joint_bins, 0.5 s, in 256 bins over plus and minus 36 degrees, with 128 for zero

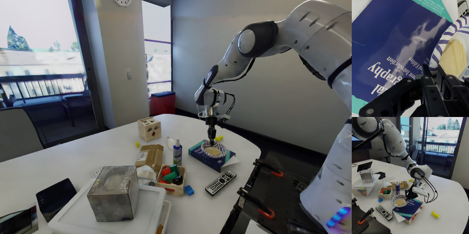R joints -20 51 -10 -96 21 116 -84, 482 -222 112, -32 38 -87, -56 67 49, 13. Camera 160 495 590, 61 -70 -37, -76 -66 0

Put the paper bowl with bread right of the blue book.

89 133 117 138 159 126 151 36
